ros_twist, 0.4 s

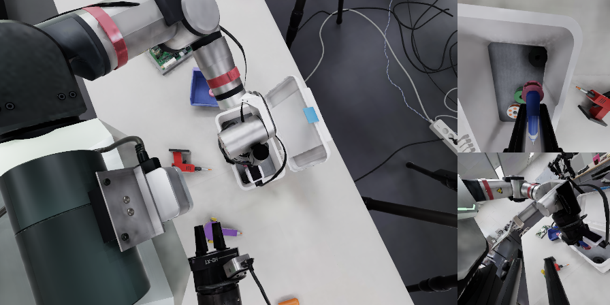R 109 -75 314, 22 97 -11, 75 -24 -62, 33. L 271 81 92, -1 -1 -100, -100 -1 1, 16. Camera 182 -23 918, 6 14 -99, 91 -40 0

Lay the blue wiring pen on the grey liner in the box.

right_twist: {linear: {x: 0.000, y: 0.000, z: 0.000}, angular: {x: 0.00, y: 0.00, z: 0.00}}
right_gripper: {position: 0.034}
left_twist: {linear: {x: 0.001, y: -0.001, z: -0.045}, angular: {x: 0.00, y: 0.00, z: 0.00}}
left_gripper: {position: 0.000}
